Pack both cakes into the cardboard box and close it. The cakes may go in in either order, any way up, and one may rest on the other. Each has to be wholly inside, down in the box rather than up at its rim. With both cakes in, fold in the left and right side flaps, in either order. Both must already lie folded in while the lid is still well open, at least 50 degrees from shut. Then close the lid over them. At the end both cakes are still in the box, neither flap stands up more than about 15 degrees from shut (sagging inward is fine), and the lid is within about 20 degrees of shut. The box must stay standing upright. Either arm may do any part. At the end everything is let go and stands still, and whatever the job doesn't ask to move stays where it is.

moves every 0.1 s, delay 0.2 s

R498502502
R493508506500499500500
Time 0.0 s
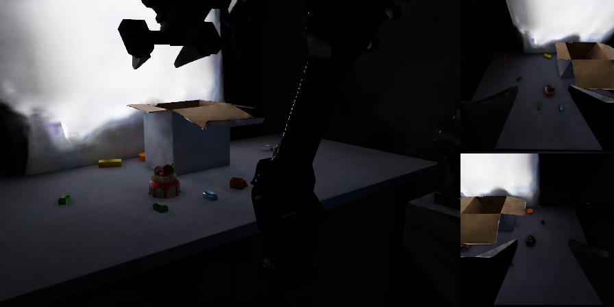C513 R564511556453565559579501562086 L466510476451565558577501564085

R486517511500497500500
R480525515501495501500
R476533517501494501500
R474539518501493500500
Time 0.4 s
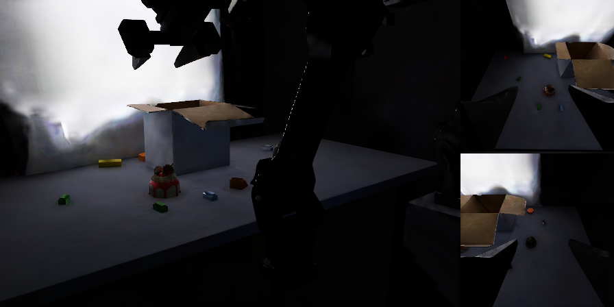C513 R560516559452565558577501563086 L466510476451565558577501564085

R473544516501492500500
R475548513501492501500
R478549509501492501500
R482548505501492501500
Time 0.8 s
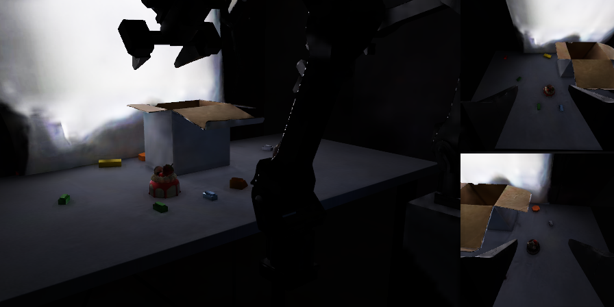C513 R551533565446565553571501571086 L466510476451565558577501564085

R486545502501493501500
R489539499501494501500
R492532498501495500500
R494524497501496500500
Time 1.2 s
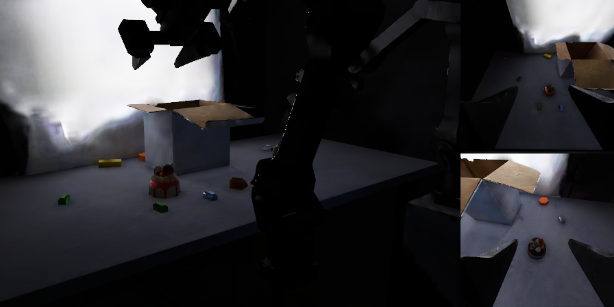C513 R544552566440564548563502577086 L466510476451565558577501564085

R497514499
R499504500
hold
hold
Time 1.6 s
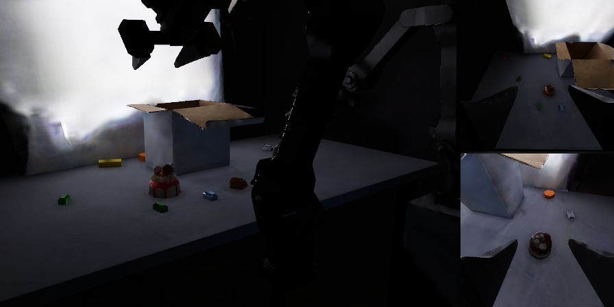C513 R543561565438564546560501580086 L466510476451565558577501564085

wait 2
R498503502
R496508502
R497507502
R497506501500499500495
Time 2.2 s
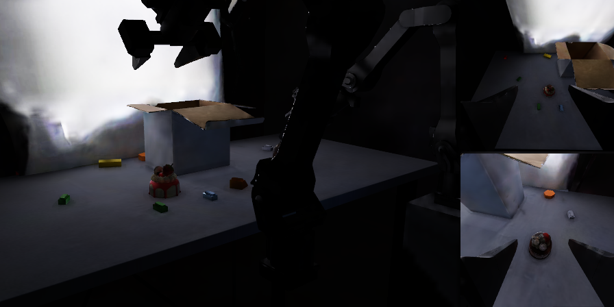C513 R542562565438563546560501580086 L466510476451565558577501564085

R497507502500499500495
R497507503
R497506503
R497506502
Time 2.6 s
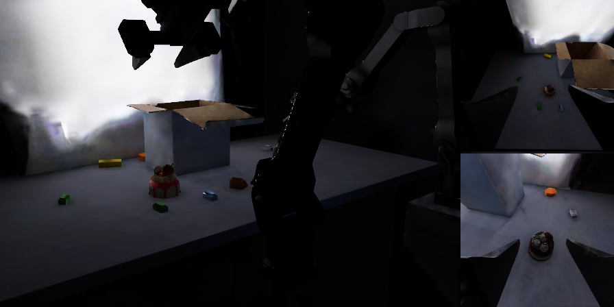C513 R541565566437564545559501581079 L466510476451565558577501564085

R497505502
R497504502
R498503502500500500495
R498504502500500500495
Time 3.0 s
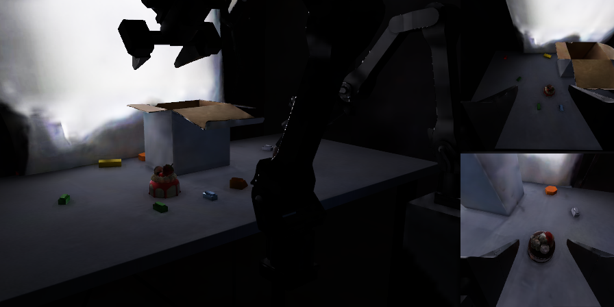C513 R540567567437564545559501581080 L466510476451565558577501564085

R498504502
R498504502
R499505501
R499503501
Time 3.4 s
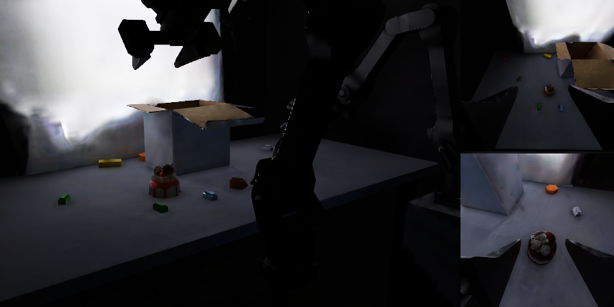C513 R539569567437563545559501581075 L466510476451565558577501564085

R498503501
R498504501
R498503502
R498504501
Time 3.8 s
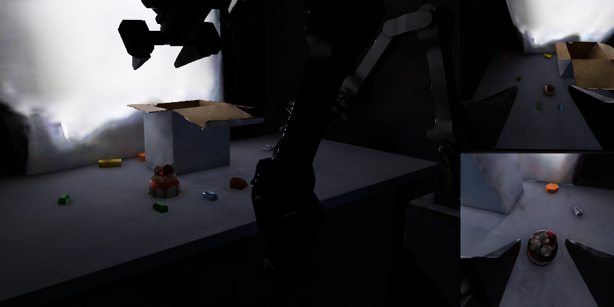C513 R539570567437564545559501581075 L466510476451565558577501564085

R498504502
R498502501
R499501501500501500495
R499500500500500500495
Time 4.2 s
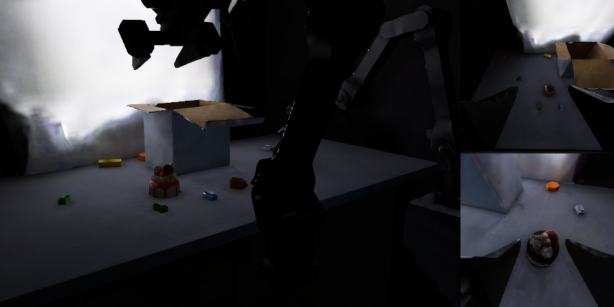C513 R538572568437564545559501581075 L466510476451565558577501564085

R500500501500500500490
R500499501501500501490
R500500500500500500490
R500500500500500500490
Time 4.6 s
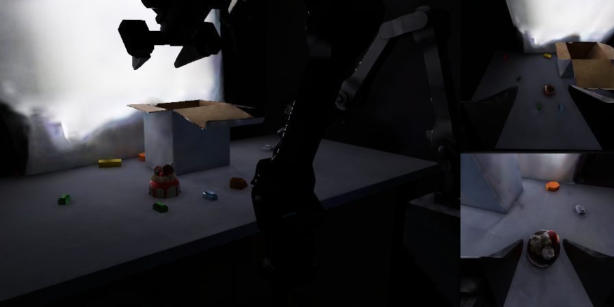C513 R538572568437563545559501581060 L466510476451565558577501564085

R500500500500500500490
R500500500500500500490
R500500500500500500490
R499499500500500500495
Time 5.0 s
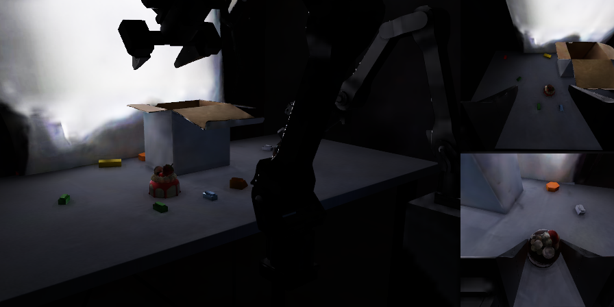C513 R538572568437563545559501581049 L466510476451565558577501564085

R500500500500500500490
R500500501500500500495
R500501500500500500495
R500500500500500500495
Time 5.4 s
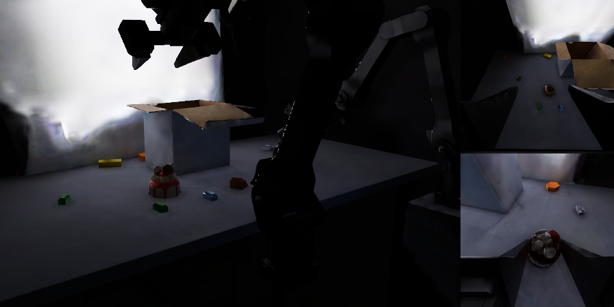C513 R538572568437563545559501581046 L466510476451565558577501564085

R500500500500500500505
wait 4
R499498501
R496492504
R493482509
R491474511499500499500
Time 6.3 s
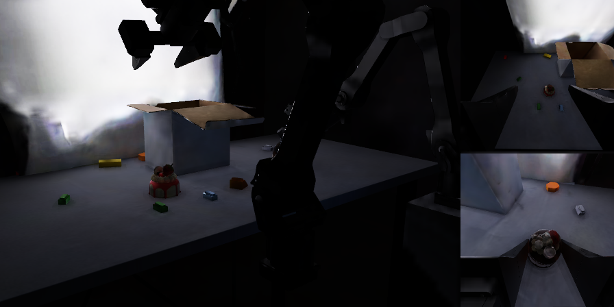C513 R538572568437563545559501581046 L466510476451565558577501564085

R490466512
R489458512499500499500
R491453511499500499500
R494450507499500498500
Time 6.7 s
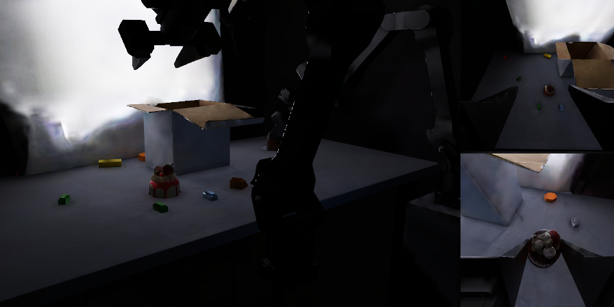C513 R534561573438565544559502581046 L466510476451565558577501564085

R497448504
R500447501499501498500
R503451497
R505455494
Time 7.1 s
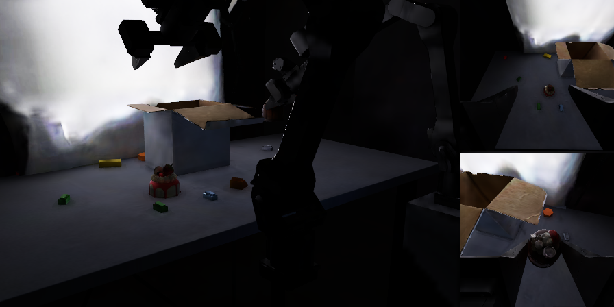C513 R531541576439567543559502581046 L466510476451565558577501564085

R505463493499500499500
R505473495
R503483496
R502493498
